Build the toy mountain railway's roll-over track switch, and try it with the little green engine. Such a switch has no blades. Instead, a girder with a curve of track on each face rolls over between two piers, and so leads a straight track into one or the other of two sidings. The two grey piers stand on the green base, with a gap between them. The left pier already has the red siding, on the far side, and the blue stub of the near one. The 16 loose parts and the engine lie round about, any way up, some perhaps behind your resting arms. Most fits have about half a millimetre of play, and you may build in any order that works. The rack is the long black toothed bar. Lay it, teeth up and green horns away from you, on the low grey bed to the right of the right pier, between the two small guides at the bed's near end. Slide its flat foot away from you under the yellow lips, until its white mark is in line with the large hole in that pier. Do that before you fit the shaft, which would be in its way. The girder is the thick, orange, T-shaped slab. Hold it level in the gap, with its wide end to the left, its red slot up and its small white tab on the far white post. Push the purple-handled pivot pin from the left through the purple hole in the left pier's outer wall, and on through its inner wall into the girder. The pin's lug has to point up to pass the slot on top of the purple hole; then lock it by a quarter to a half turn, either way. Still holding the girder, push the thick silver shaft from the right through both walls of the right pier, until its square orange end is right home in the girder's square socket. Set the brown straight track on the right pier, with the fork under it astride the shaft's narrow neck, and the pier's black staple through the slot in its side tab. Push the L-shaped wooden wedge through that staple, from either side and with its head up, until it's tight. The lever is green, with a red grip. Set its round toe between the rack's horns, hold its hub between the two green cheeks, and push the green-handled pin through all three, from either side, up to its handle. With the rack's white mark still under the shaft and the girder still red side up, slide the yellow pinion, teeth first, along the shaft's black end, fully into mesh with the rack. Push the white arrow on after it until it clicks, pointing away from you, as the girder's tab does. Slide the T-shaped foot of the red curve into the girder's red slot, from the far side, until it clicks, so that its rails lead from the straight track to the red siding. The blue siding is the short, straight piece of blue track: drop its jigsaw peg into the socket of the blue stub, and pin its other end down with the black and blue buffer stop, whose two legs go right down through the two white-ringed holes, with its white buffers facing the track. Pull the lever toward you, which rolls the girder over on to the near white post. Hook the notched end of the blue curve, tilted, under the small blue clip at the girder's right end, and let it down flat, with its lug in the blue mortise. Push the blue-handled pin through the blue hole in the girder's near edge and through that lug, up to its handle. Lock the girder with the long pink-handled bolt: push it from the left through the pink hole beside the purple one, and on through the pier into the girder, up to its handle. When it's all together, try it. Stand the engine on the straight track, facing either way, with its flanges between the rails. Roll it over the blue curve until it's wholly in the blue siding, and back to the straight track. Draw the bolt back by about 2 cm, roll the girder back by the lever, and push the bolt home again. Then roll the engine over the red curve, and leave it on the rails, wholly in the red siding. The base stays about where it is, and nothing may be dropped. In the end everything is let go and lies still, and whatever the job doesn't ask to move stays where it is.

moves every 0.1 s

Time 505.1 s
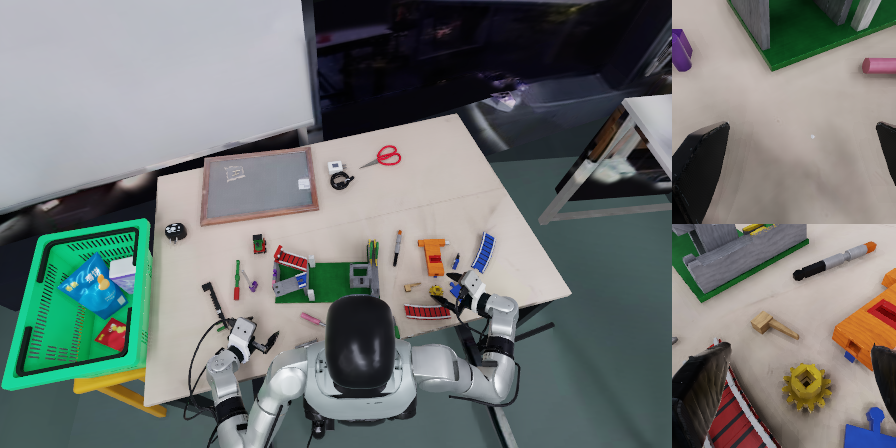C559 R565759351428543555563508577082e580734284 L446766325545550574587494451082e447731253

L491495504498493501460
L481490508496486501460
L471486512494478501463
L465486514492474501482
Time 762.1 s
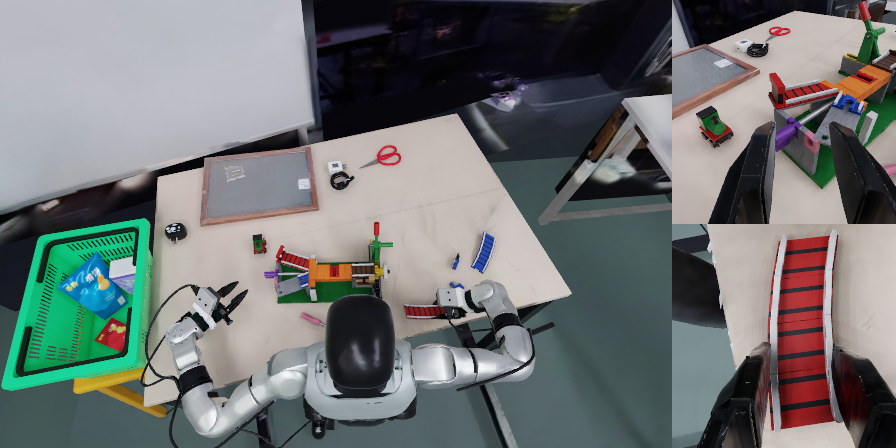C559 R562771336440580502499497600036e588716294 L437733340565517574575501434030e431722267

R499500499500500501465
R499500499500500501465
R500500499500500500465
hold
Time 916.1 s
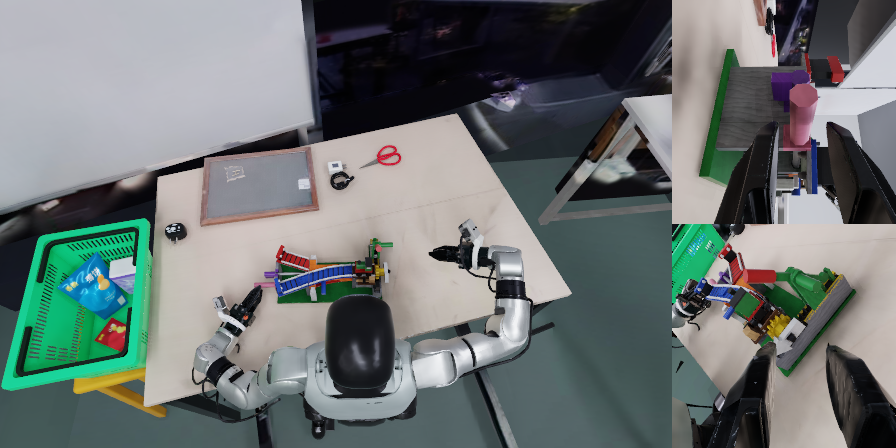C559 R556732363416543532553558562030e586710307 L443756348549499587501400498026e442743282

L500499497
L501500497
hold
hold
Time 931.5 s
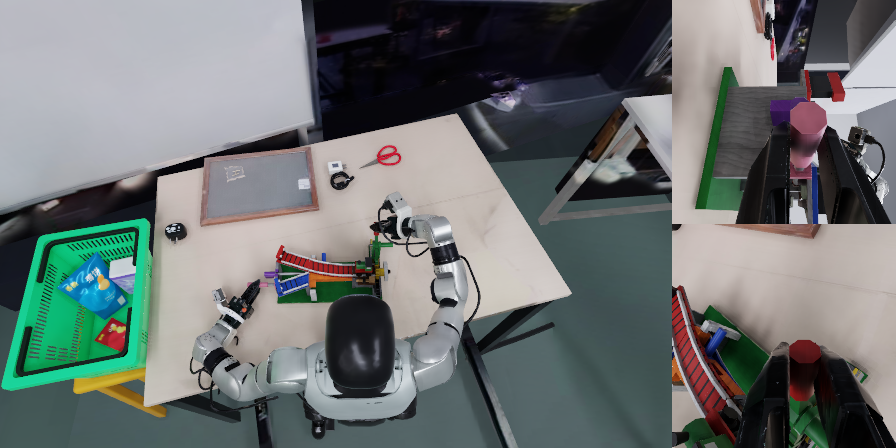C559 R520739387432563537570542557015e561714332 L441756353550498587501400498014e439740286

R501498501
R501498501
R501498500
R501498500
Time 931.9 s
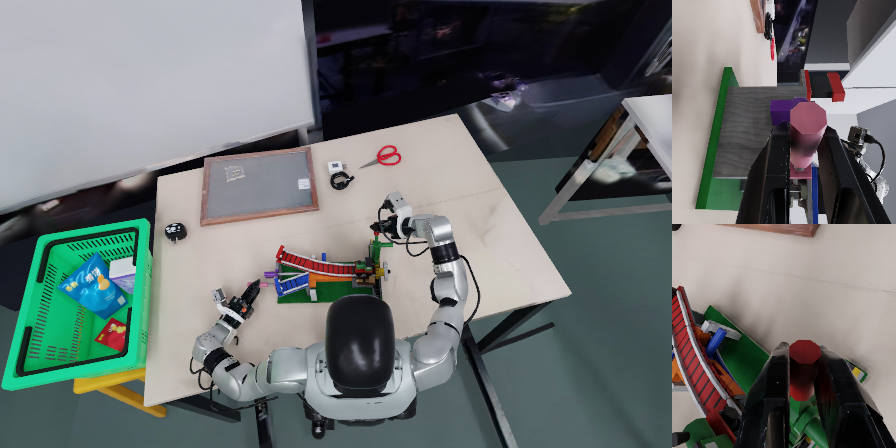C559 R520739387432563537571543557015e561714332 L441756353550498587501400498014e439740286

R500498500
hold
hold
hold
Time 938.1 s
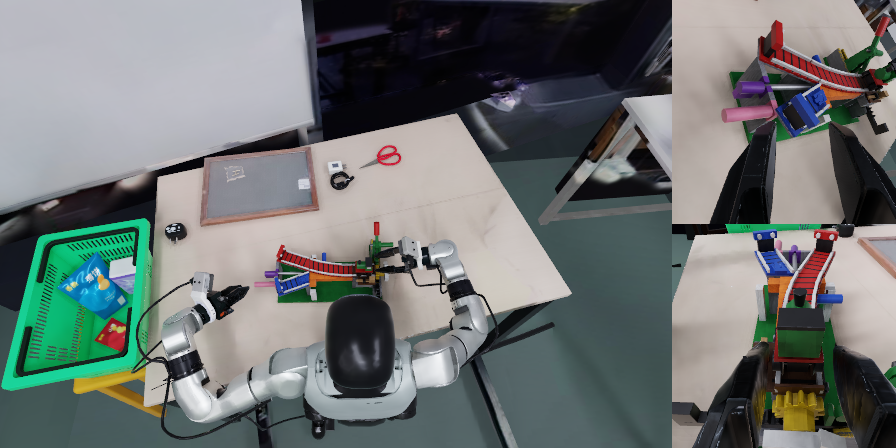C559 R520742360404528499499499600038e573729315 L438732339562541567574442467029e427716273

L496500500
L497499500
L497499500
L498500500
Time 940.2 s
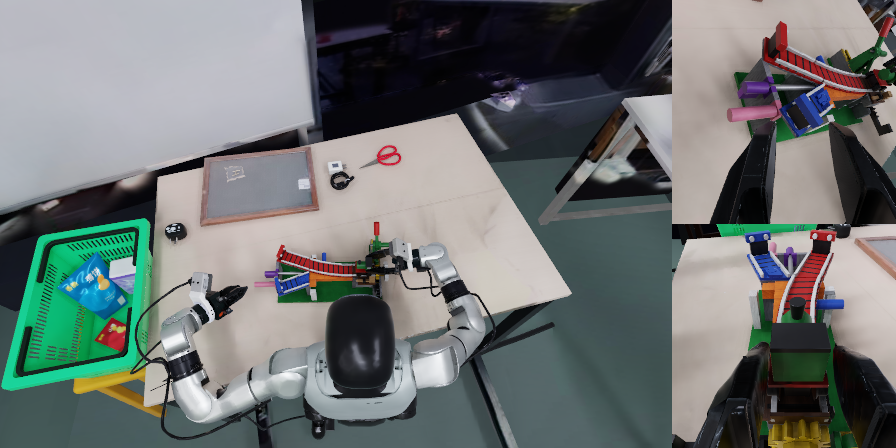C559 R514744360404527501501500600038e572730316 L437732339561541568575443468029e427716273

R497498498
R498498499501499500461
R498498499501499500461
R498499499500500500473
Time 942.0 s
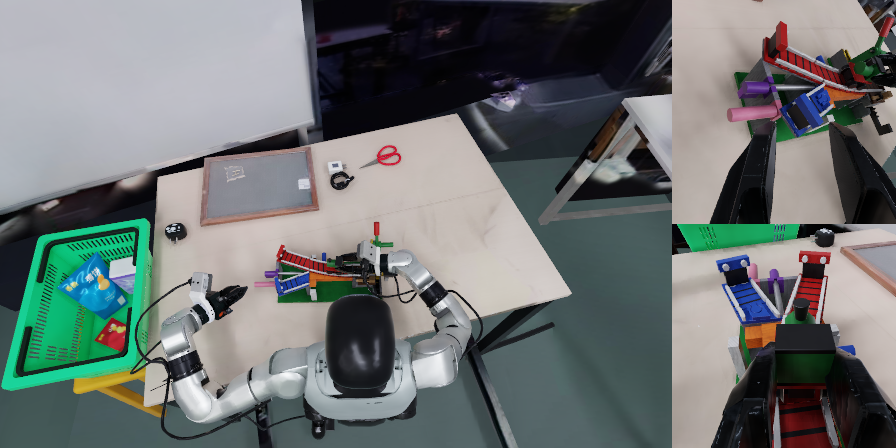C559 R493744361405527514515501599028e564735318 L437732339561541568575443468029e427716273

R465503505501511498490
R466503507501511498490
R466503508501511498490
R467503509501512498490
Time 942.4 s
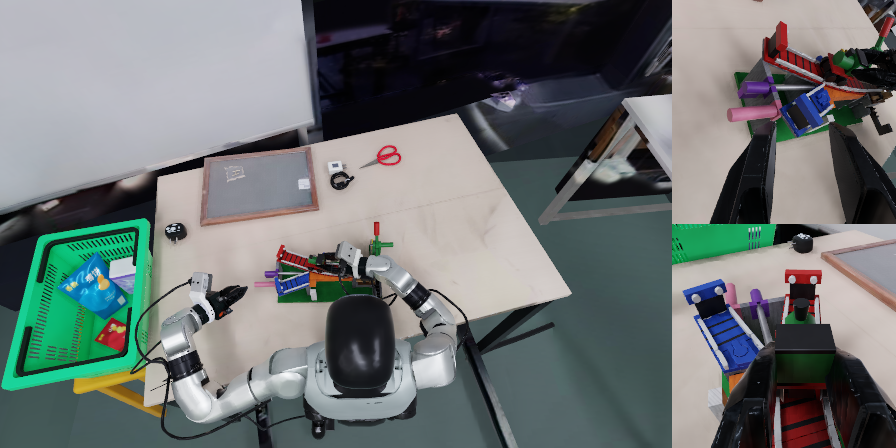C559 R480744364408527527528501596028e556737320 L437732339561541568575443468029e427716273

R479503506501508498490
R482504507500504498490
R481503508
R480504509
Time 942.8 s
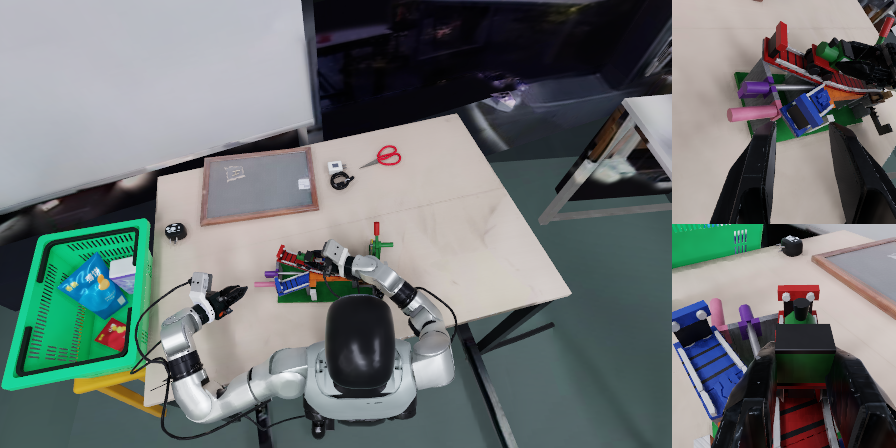C559 R473744366409528531533501594028e549737322 L437732339561541568575443468029e427716273

R486504506
R488504505
R489503504
R489504504
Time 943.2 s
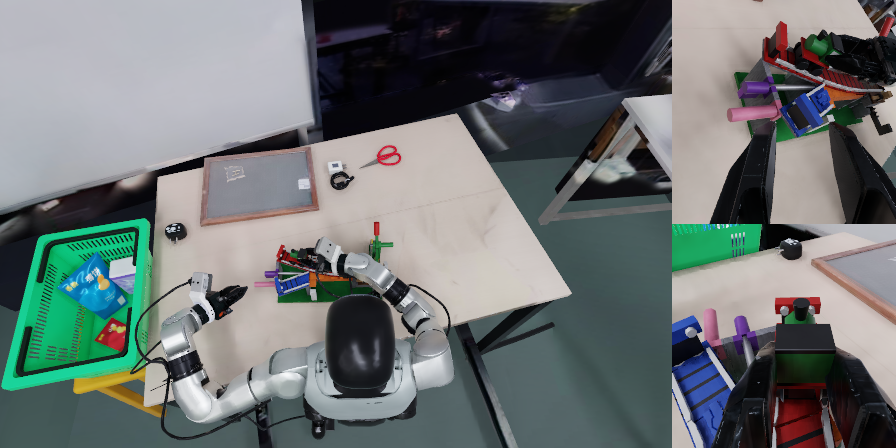C559 R469744367409527532533501594028e545736324 L437732339561541568575443468029e427716273

R491504504
R491504503
R491503503
R491503502
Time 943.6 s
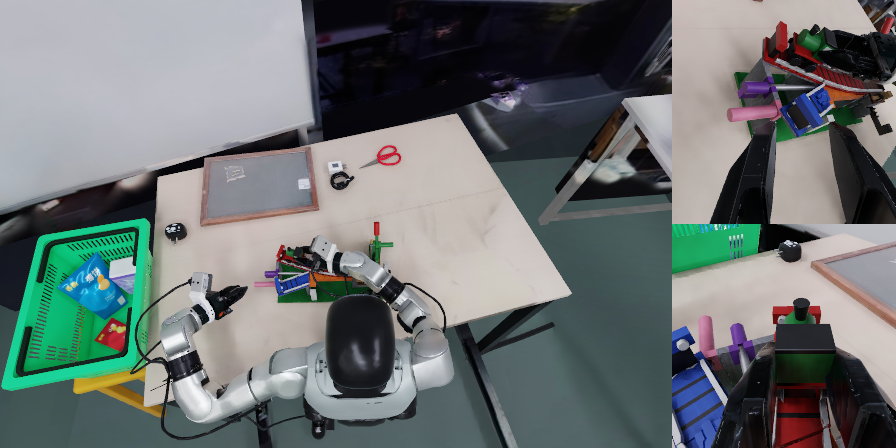C559 R466744369409527532534501594028e542735325 L437732339561541568575443468029e427716273

R494504501
R497504501
R498503500
R498503500
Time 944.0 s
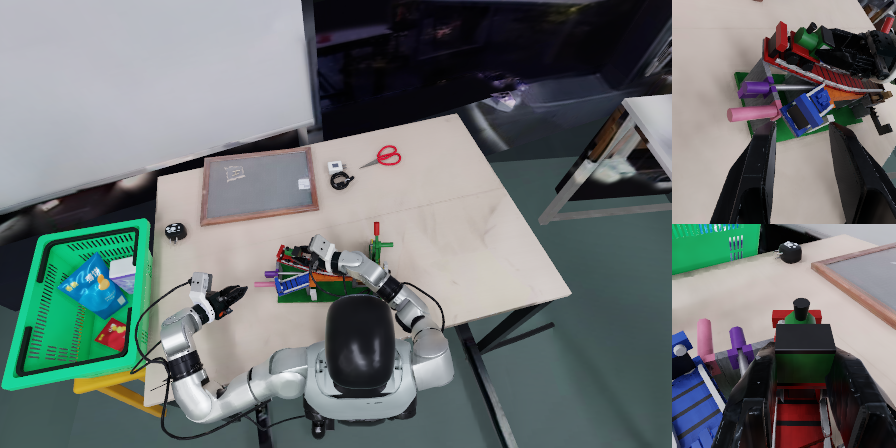C559 R465744369409527532534502594028e541735325 L437732339561541568575443468029e427716273

R498503500
R498503500
R499503499
R500503499
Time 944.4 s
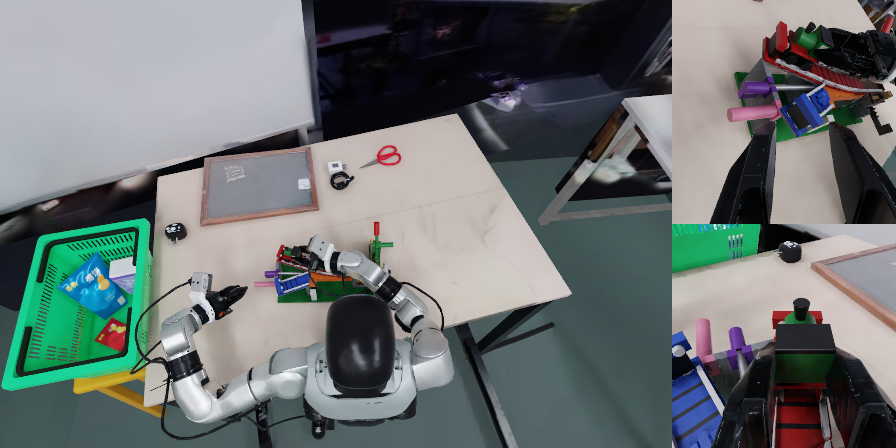C559 R465744369409527532533500594028e541735325 L437732339561541568575443468029e427716273

R500503500
R500503500
R500502500
R501502500
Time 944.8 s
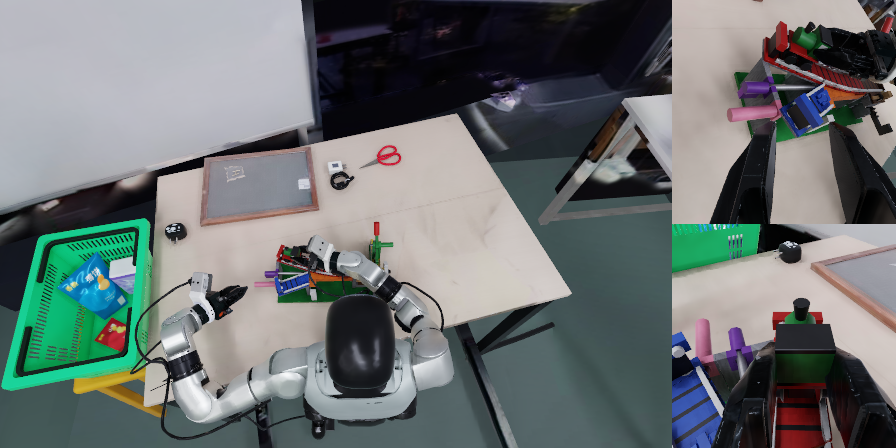C559 R465744369409527532533500594028e541735325 L437732339561541568575443468029e427716273

R501502500
R501502499
R501502499
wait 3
R500501499500501500516
R500501499500501500516
R499500500500500501512
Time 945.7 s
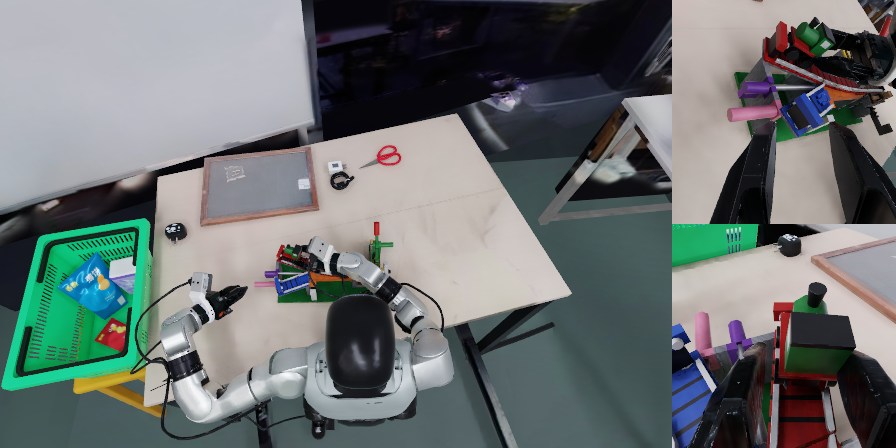C559 R465745369410529532534501594042e541735325 L437732339561541568575443468029e427716273

R499496501
R499496502
R500496501
R500496501
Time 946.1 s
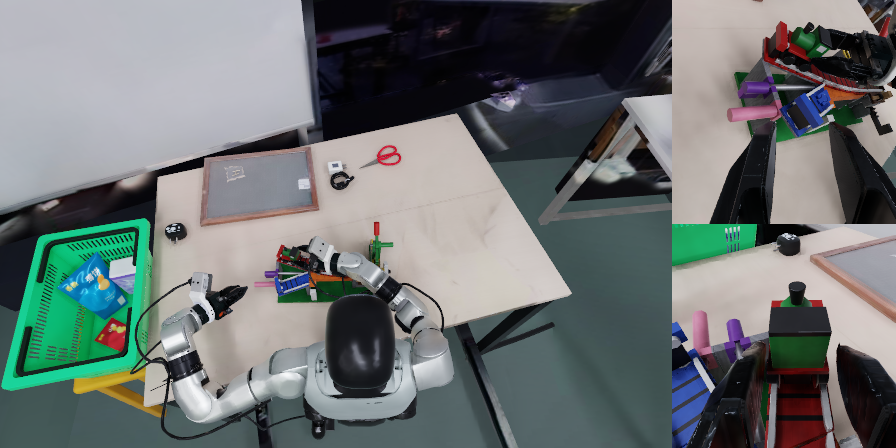C559 R465746369410530533534501594042e541735325 L437732339561541568575443468029e427716273

R499495500
R498495500
R499496500
R499497500
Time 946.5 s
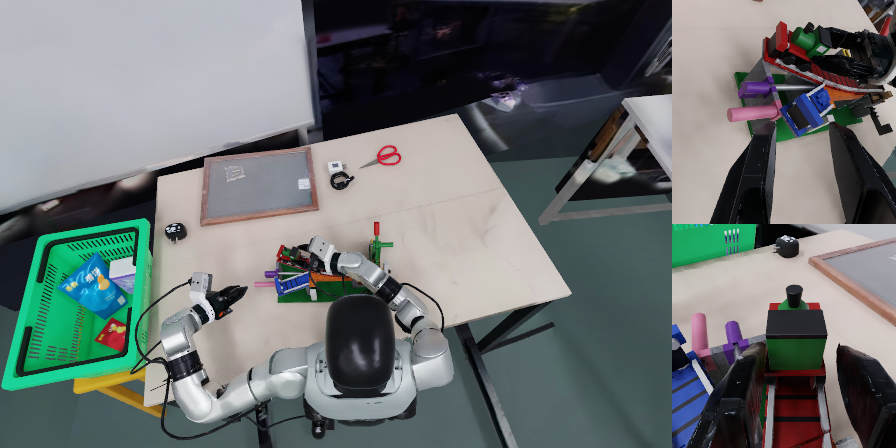C559 R465745370410529533535500594042e541735325 L437732339561541568575443468029e427716273

R499498499
hold
hold
hold
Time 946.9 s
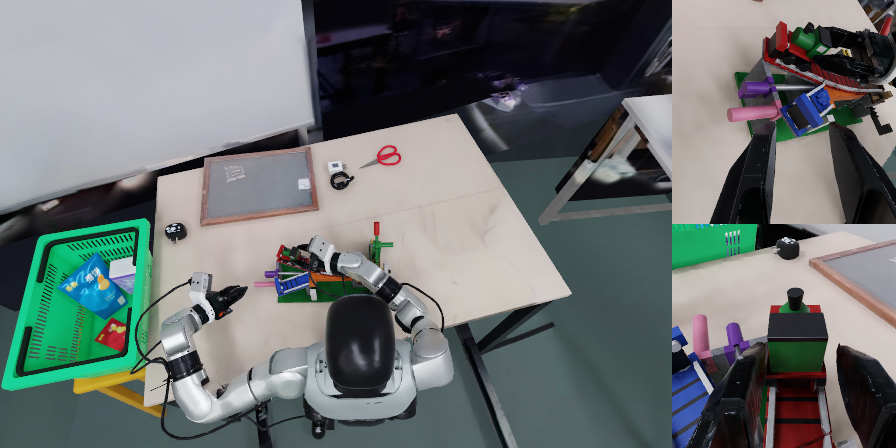C559 R465745369410528533534500594042e541735325 L437732339561541568575443468029e427716273

hold
R509497497
R518495493
R533493491498502502500
R542492491496504505500
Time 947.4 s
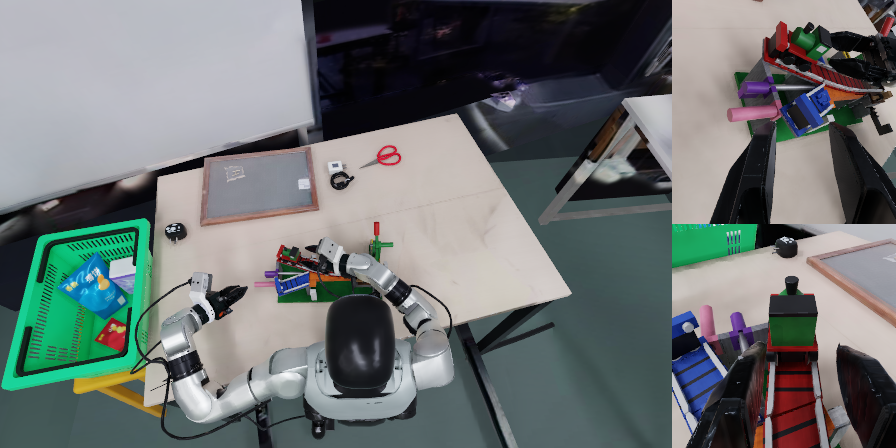C559 R471743368410528533535500594042e546737323 L437732339561541568575443468029e427716273

R554489493495507508500
R561487494495509511500
R566485495496510511500
R566484495498509510500
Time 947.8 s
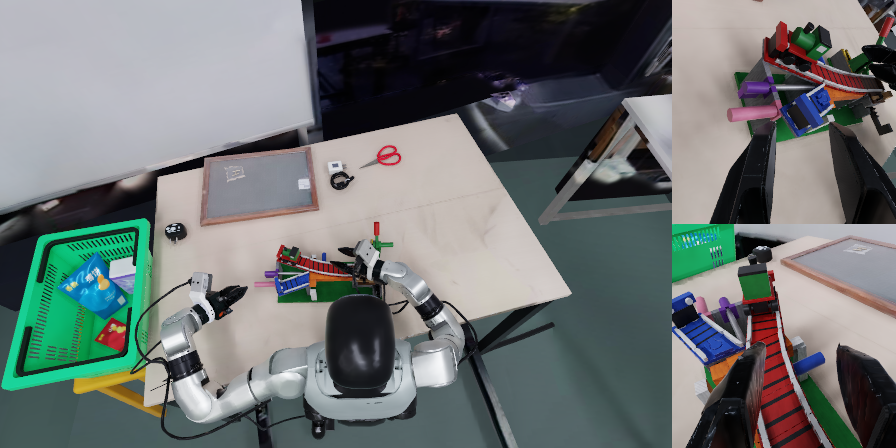C559 R493742366412522543546510588042e562740313 L437732339561541568575443468029e427716273

R567482497500509508500
R568483497501510507500
R570484498503510504500
R570485498504509502500
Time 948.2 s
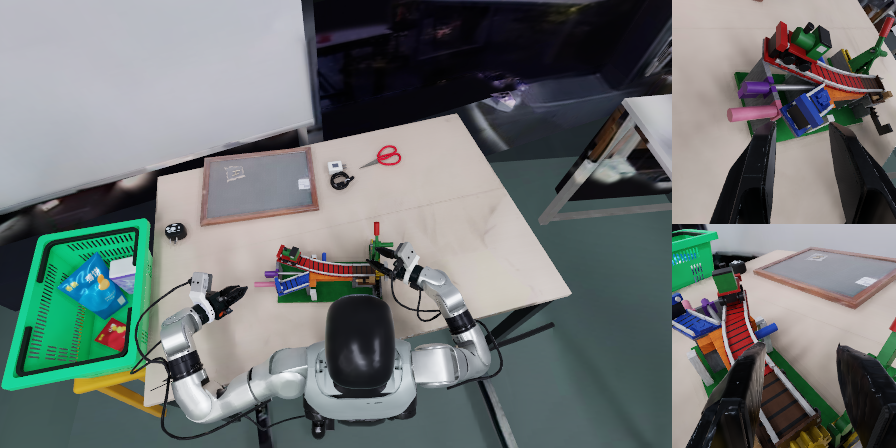C559 R520737365417517554556512582042e575737299 L437732339561541568575443468029e427716273

R571485499505508499500
R573487500505508497500
R570490501505508495500
R566491501505507494500
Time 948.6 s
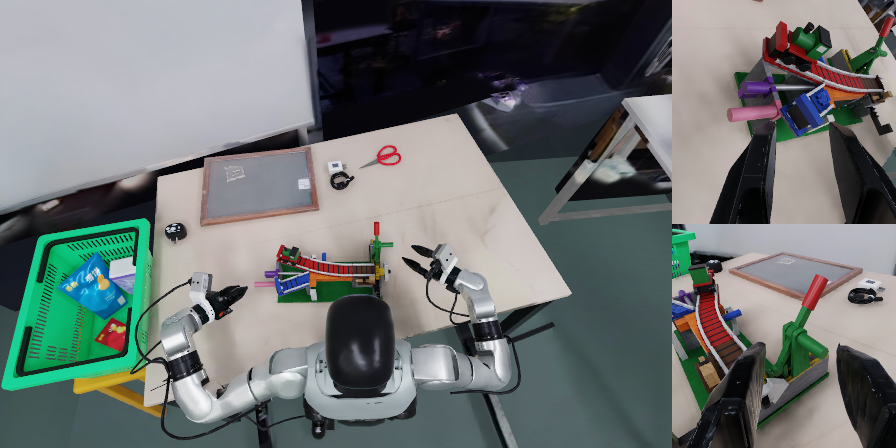C559 R543733364422516561562505578042e582731291 L437732339561541568575443468029e427716273

R553493501503506495500
R543497501502505495500
R526499500500504497500
R516502500499503498500
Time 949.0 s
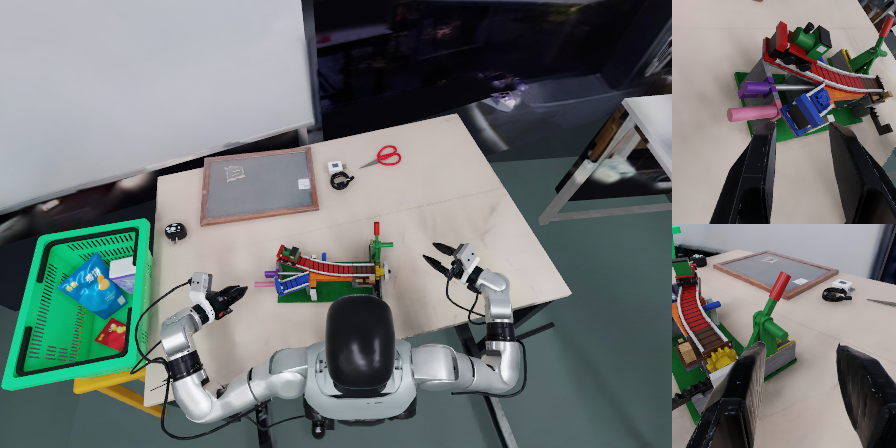C559 R554731364425517564565499576042e584728290 L437732339561541568575443468029e427716273

R510503500499502498500
R509503500
R508503500499502499500
R507502500
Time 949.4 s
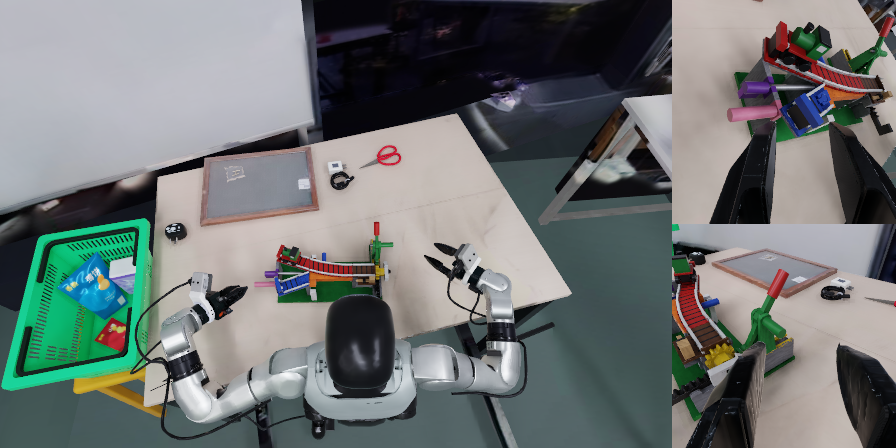C559 R555731364425517564565499576042e584728290 L437732339561541568575443468029e427716273

R506502500
R504501500
R502501500
hold
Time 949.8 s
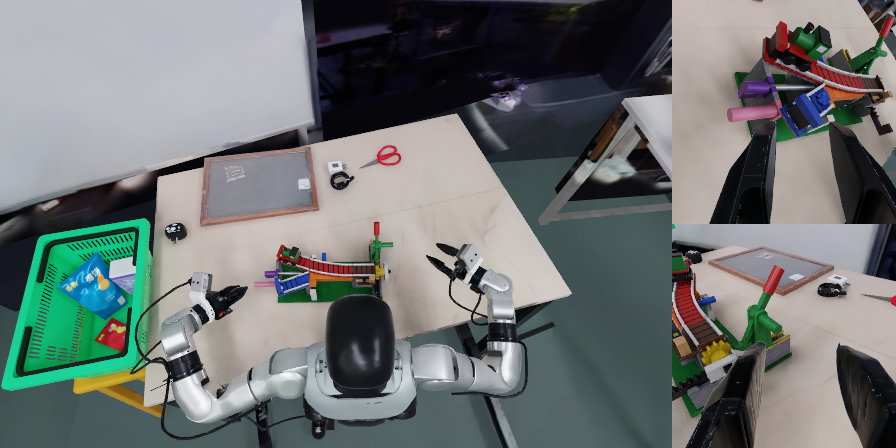C559 R556731364426518565566499575042e584728289 L437732339561541568575443468029e427716273

hold
hold
hold
hold
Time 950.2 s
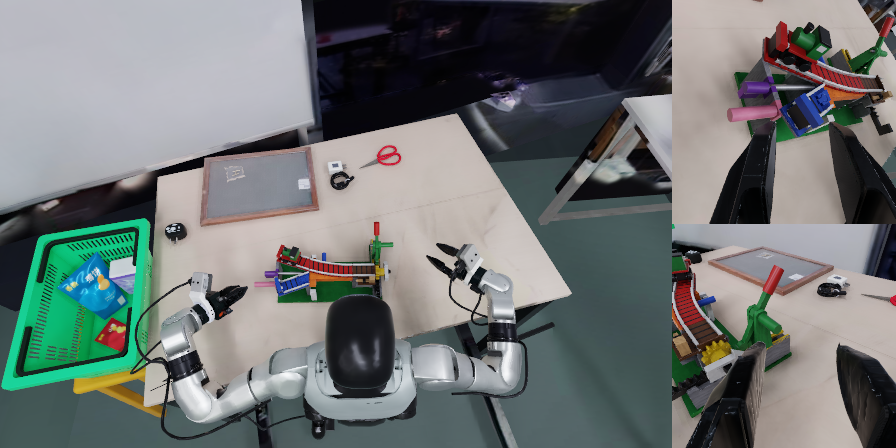C559 R556731364426518565566499575042e584728289 L437732339561541568575443468029e427716273

hold
hold
hold
hold
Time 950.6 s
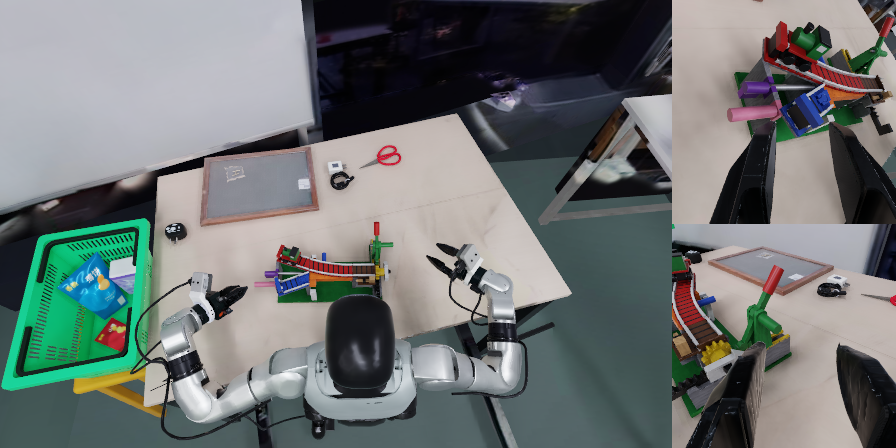C559 R556731364426518565566499575042e584728289 L437732339561541568575443468029e427716273

hold
hold
hold
hold
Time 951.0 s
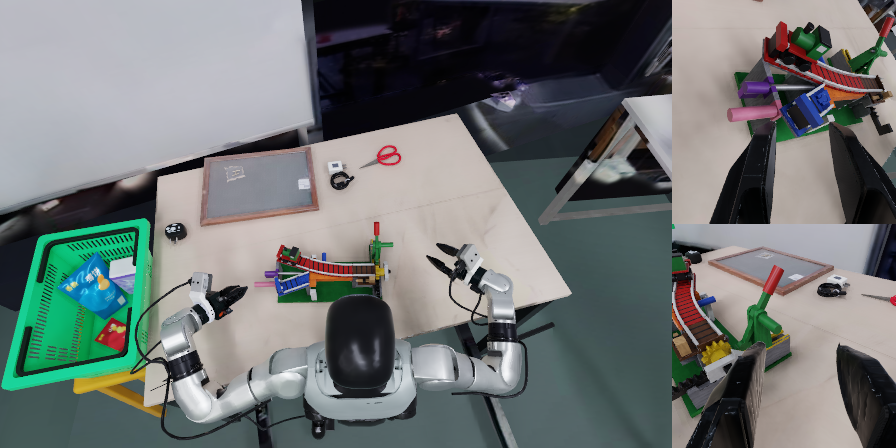C559 R556731364426518565566499575042e584728289 L437732339561541568575443468029e427716273

done
